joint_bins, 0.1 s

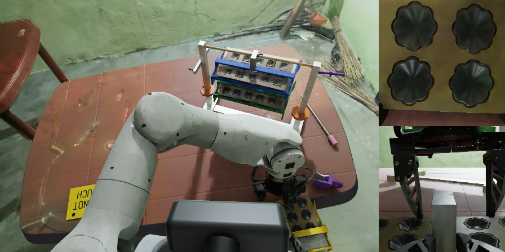R joints 22 88 -89 -108 1 -49 12, 161 -154 39, 97 24 -4, 24 -97 0, 14. L joints -4 -99 33 -81 -23 2 -55, 279 -144 21, -17 -7 -98, -24 97 -3, 82. Camera -4 -11 851, 54 17 -82, 9 -99 -14

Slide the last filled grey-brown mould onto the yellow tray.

128 128 128 128 128 128 128 0 132 129 124 127 130 130 125 255
